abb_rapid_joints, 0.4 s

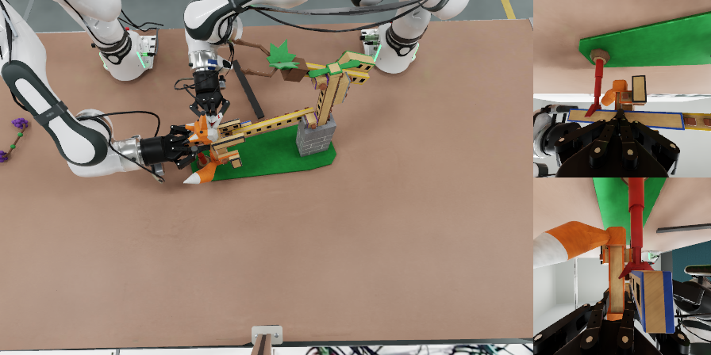R joints -31 30 46 -125 73 112 36, 452 -156 223, -22 97 -12, -98 -22 0, 31. L joints -62 47 -22 -82 87 101 59, 388 -141 182, 89 10 -44, -9 100 5, 1. Camera 867 30 1046, -34 -1 -94, 2 100 -2
T_ROB_R: MoveAbsJ [-30.5,30.2,45.7,-125.4,73.5,112.0,35.8], vmax, fine, tool0;
T_ROB_R: g_MoveTo 31.0;
T_ROB_L: MoveAbsJ [-61.7,47.5,-22.1,-82.0,87.0,101.4,58.9], vmax, fine, tool0;
T_ROB_L: g_MoveTo 0.7;

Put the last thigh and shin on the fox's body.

T_ROB_R: MoveAbsJ [-30.7,29.4,45.9,-126.2,73.6,111.8,35.5], vmax, fine, tool0;
T_ROB_R: g_MoveTo 0.4;
T_ROB_L: MoveAbsJ [-61.7,47.5,-22.1,-82.0,87.0,101.3,58.9], vmax, fine, tool0;
T_ROB_L: g_MoveTo 0.0;
